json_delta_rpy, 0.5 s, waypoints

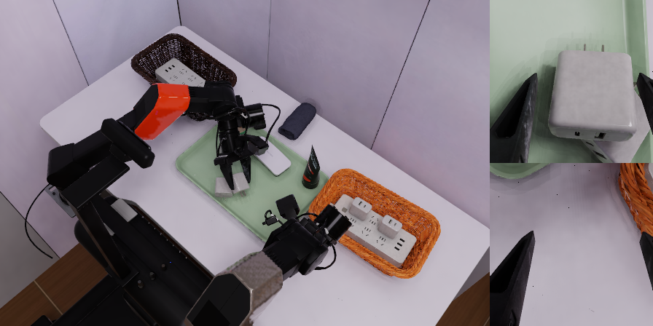R 248 -292 130, 47 31 -82, 83 -48 30, 70. L 297 -47 37, -40 -65 -65, -87 5 48, 65. Camera -163 -492 1115, 40 37 -84, 68 -74 0

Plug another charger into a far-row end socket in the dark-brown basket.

{"right": {"position": {"x": 0.0, "y": 0.2, "z": -0.1}, "rotation": {"roll": -0.2, "pitch": 0.3, "yaw": -0.1}, "grip": 0.75}, "left": {"position": {"x": -2.0, "y": -1.9, "z": 0.0}, "rotation": {"roll": 0.3, "pitch": 0.1, "yaw": -0.1}, "grip": 0.11}}
